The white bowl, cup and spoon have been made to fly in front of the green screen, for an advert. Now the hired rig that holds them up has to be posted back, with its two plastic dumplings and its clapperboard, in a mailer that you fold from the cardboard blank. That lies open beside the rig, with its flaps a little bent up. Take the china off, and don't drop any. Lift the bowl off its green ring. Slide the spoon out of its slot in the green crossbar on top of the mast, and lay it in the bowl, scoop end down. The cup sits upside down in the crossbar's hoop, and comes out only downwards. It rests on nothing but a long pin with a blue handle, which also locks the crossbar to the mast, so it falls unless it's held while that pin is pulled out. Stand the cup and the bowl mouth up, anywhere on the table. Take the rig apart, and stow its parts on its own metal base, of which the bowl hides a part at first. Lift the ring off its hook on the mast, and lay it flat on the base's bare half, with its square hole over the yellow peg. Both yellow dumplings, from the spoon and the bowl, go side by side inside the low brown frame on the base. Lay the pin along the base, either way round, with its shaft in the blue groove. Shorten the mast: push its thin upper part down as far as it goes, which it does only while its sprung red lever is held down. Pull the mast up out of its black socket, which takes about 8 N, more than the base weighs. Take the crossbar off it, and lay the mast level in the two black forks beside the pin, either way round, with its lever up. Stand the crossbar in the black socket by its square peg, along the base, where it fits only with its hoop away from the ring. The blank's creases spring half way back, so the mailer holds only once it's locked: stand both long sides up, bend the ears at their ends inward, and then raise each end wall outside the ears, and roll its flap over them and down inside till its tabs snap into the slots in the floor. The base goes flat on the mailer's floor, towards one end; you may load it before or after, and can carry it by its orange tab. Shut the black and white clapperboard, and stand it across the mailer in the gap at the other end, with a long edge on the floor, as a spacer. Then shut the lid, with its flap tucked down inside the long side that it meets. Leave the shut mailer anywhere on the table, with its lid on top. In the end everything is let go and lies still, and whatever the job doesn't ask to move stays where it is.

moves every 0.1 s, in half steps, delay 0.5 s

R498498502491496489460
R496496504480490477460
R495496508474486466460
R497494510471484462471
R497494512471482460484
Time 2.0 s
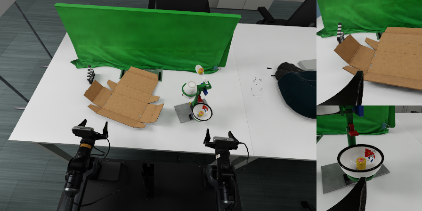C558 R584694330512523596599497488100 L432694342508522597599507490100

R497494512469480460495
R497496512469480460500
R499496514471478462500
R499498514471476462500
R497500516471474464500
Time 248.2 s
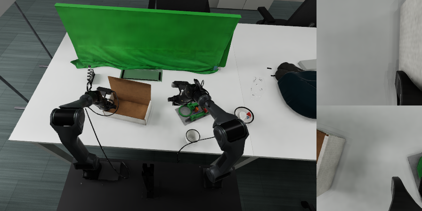C558 R538705376476593528596520518026 L435729382507596528598500478008

R588512494517484487500 L545498507504490500493
R560502498513488491500 L531496510504492500493
R560498494513490489500 L533496512502492500493
R565494489515488489500 L537496511502490498493
R575494485515488487500 L543498509502490498493
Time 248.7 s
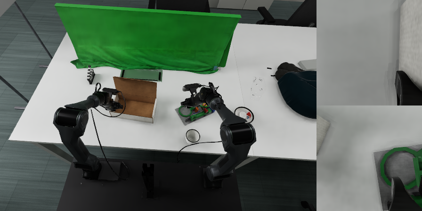C558 R555709376477592532594512532026 L444729381505596528599500485008

R555492490513492489500 L531498508502492498493
R530488498510496493500 L535498510502492500493
R512486503508498497500 L539496509502492500493
R508486503506500498500 L543496509502492500493
R506486504506500500500 L531498508502494500493
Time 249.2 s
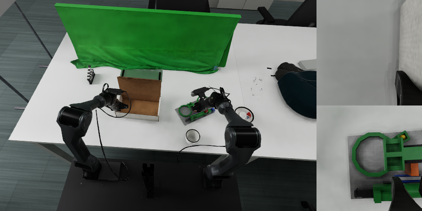C558 R569712373481592535591503540026 L451729381503596529600500491008

R506488504506500500500 L527498508502494500493
R506490504 L523498508502494500493
R504494502 L525498508504494498493
L523498506502494498493
L523500508
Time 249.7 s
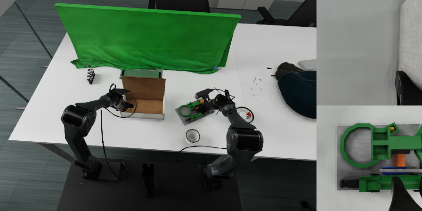C558 R572712372482591537591500542026 L458729381501596529600500496008

L525500508502496500493
L523500508
L517500507
L511500507
L509500507
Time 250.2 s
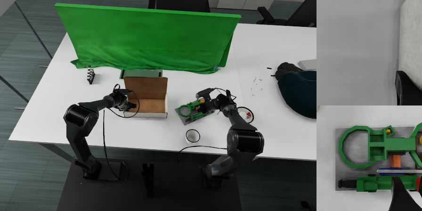C558 R573710373482590539590499543026 L461729381500596529600500499008

L507500508
L506500506
L506500506
L504500506
L504500504
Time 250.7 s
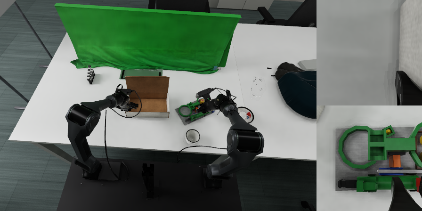C558 R573710373482590539590499543026 L463729381500596529600500500008

L502500504
hold
hold
hold
hold
R496514502 L500500502502498498521
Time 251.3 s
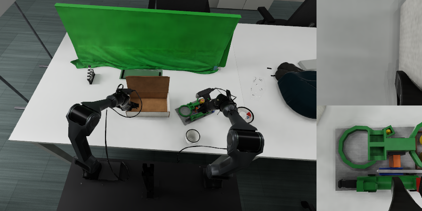C558 R573710373482590539590499543026 L464729381499596530600500500008

R494526506 L500500500502498498521
R493536509502500500500 L499472490500500500515
R491542511 L496444478
R490536507 L496442478
R489540511 L498428474
R485548515 L500422472
R487542513 L500434474
R485546515 L491436485500502496500
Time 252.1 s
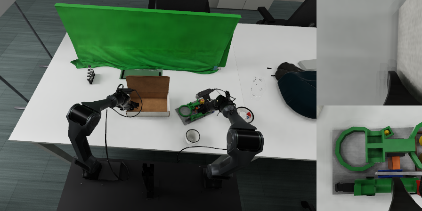C558 R573714374483590541591498541026 L464727381500595531600500501028

R485552519498496502500 L484438495500502494500
R485542515 L467450520503504492500
R489526509 L453464543505504490500
R492514503 L446478558507506487500
R494510500 L448480566509506489472
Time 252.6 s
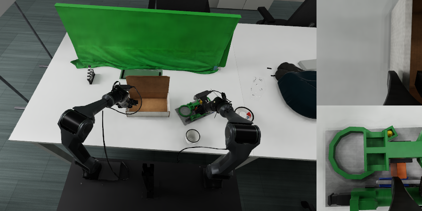C558 R572720376483589541591498541026 L464715378499595531600501500028

R494510500 L451484570511506491472
R494512498 L451486568511506491486
R496508500 L467488546510504493500
R498504500 L465486545510504495500
L459484551512502495500
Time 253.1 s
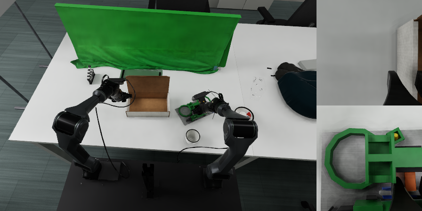C558 R570724378482589541591499542026 L455708387506594534600494498014

L448482562514502495500
L461486545510502497500
L461486545510502497500
L455484549512502499500
L444482558514502499500
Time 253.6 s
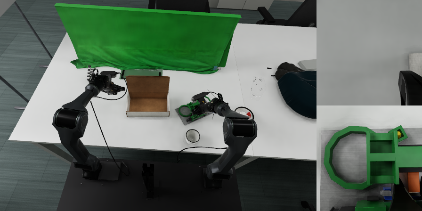C558 R570726378482590540590500543026 L446706398510591540600491496000

L457484541512502499500
L455484541512502499500
L449482546512502499500
L440480554514502501500
L454484537510500499500
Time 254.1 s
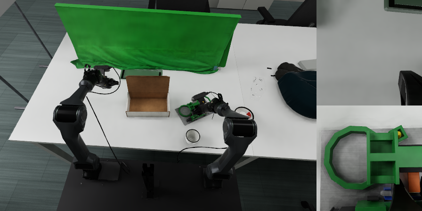C558 R570726378481590540590500543026 L436704409511588547599491495000

L452484535510500501500
L447484540512500501500
L435482547514502503500
L450484534512500501500
L448484532512500501500
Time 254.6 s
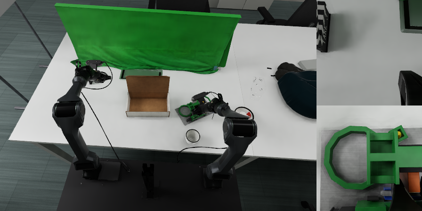C558 R570726378481590540590500543026 L425702418510584553599492494000

L442482534512500503500
L437480538514502505500
L446482530512502503500
L453484523510502503500
L461486521508500501500
